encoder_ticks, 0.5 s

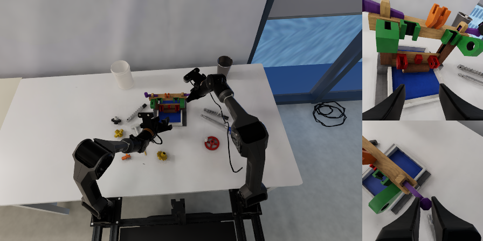R joints 19 115 -99 16 51 -30, 478 -114 167, 41 31 -86, 63 -77 2, 16. L joints -36 107 -42 -10 -34 -17, 389 47 89, 78 -42 -46, -30 -90 32, 50. Camera -124 -39 979, 49 0 -87, -5 -100 -3
2259,3360,926,2226,2626,1701,16,1638,3261,1568,1935,1662,1853,50

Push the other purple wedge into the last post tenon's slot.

2263,3368,909,2224,2640,1702,0,1638,3261,1568,1935,1662,1853,50
